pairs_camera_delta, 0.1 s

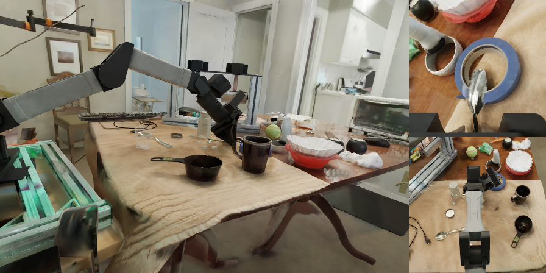R 98 16 822, 68 72 14, -48 59 -65, 24. Camera 232, 8 -97 -25

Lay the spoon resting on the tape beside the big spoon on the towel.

position x=+5 y=+0 z=-6 rotation rx=-0.4 ry=+2.0 rz=+0.0 grip=+1
